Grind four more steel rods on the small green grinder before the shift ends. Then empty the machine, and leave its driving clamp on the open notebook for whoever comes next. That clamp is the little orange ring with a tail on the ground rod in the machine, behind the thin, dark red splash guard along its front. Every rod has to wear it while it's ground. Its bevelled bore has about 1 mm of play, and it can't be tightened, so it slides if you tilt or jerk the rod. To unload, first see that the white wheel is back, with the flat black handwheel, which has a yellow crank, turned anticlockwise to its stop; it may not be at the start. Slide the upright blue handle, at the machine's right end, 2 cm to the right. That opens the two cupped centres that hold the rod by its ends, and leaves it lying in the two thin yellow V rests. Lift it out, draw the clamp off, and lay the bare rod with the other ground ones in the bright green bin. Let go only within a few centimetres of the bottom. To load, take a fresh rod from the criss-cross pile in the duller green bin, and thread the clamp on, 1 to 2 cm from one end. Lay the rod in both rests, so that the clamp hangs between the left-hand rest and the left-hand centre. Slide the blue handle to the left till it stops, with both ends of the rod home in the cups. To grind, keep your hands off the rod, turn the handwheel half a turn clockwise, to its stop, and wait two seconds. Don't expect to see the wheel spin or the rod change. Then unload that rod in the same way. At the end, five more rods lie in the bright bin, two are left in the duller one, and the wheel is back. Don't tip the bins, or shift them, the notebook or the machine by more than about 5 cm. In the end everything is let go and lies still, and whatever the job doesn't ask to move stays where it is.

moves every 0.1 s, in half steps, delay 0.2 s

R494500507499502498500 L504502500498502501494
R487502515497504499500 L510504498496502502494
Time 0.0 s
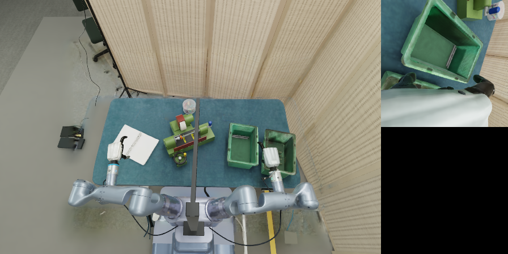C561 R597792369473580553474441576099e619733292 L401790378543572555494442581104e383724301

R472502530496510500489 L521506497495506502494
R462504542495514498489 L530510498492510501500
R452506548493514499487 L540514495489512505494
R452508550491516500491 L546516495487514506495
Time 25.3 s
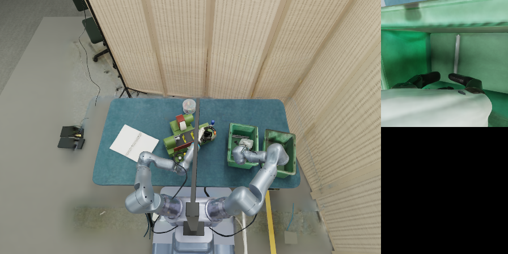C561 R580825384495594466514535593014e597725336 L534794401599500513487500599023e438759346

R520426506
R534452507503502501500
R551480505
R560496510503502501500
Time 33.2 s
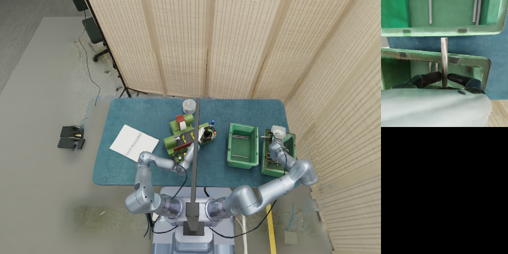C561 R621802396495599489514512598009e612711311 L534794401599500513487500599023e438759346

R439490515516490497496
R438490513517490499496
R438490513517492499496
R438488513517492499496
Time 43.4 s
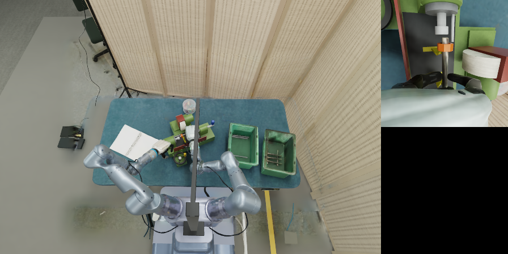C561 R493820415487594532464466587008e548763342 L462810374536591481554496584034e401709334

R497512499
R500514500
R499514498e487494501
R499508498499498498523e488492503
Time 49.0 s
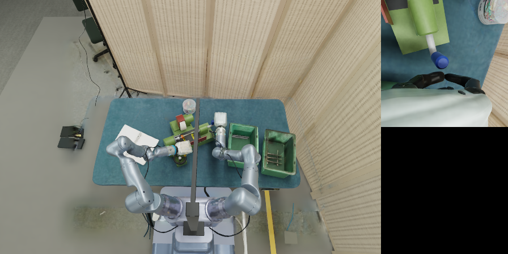C561 R540812435494594534482465592000e573750346 L486825381495600506599505513034e418720349

L500516500
L500514500
L498508501501500502493
L497502499501500502493
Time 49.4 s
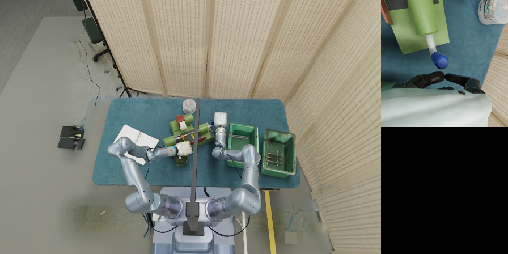C561 R540812435494594534482465592000e573750346 L486828381495600506599505513034e419723350

L499500498500500500487
L499500498500500500487
L500500500500500500487
L500500500500500500489
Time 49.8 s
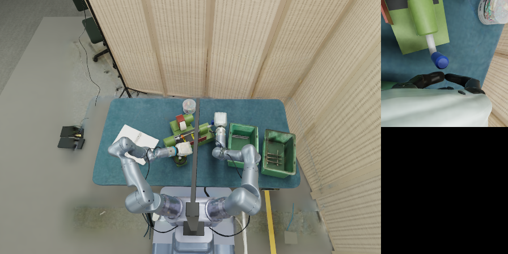C561 R540812435494594534482465592000e573750346 L486828381494600506599505513023e419723350

L500500500500500500492
L500500500500500500495
L500500500500500500495
hold
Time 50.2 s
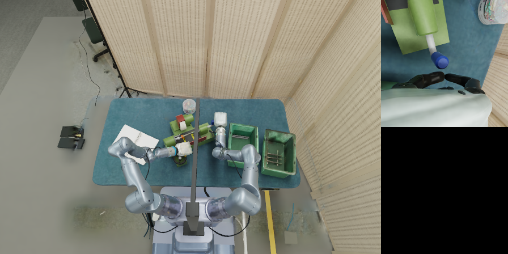C561 R540812435494594534482465592000e573750346 L486828381494600506599505513017e419723350

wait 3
R492500497
R484500494
R476500491
R477498493
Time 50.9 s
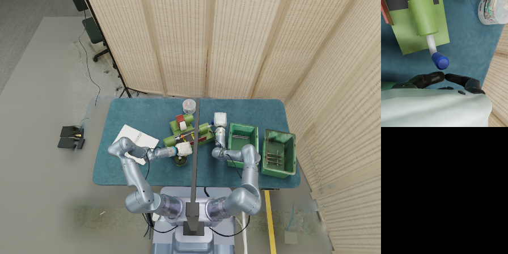C561 R539812434494594534482465592000e572750346 L486828381494600506599505513017e419723350

R478498495
R480500494
R480498494
R480498494
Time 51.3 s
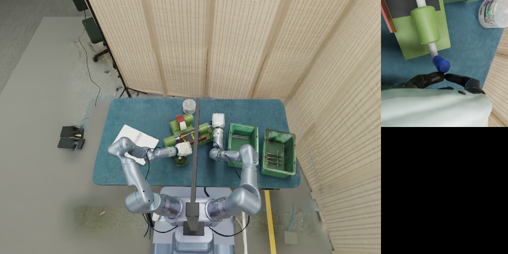C561 R536812433495594534483465592000e570751346 L486828381494600506599505513017e419723350

R480500496
R480500496
R482500495
R483500497
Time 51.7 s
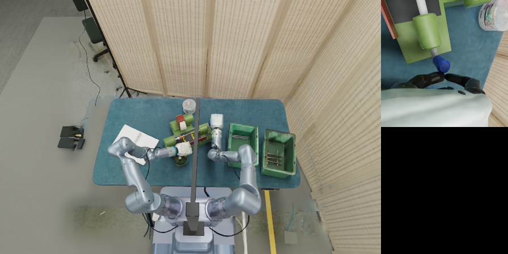C561 R534812432495594534483465592000e569751346 L486828381494600506599505513017e419723350

R483500497
R483500497
R483500497
R483500497
R483500497
R481500498
R481500498
R483500497 L502500490500500500487
R484500499 L505500482
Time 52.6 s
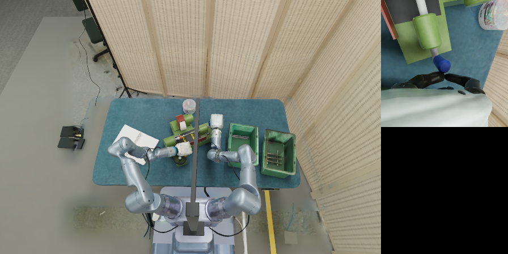C561 R534812432495594535484465592000e568752346 L486828381494600506599505513017e419724350

R482500499 L502500466
R481500498 L496500458
R483500497 L482500455
R484500499 L471500456
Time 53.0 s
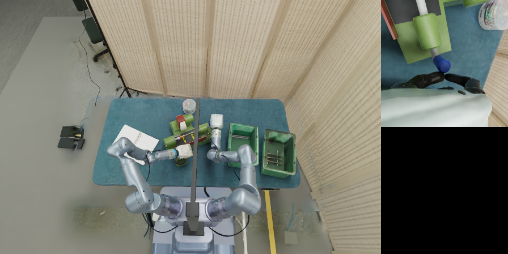C561 R534812432495594534484465592000e568751346 L486828376494600507599505512017e417724349

R482500499 L459500468
R481500498 L452500480
R483500497 L450500496
R484500499 L455500507
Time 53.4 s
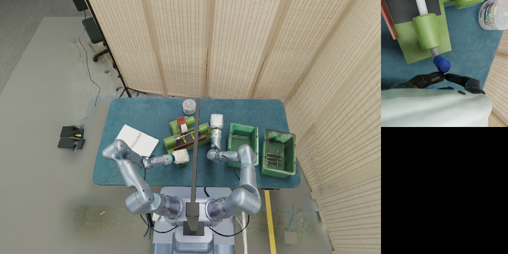C561 R534812432495594534484465592000e568751346 L480828368494600506599505513017e412723346

R482500499 L467500510
R481500498 L476500515
R483500497 L480500518
R484500499 L481500517
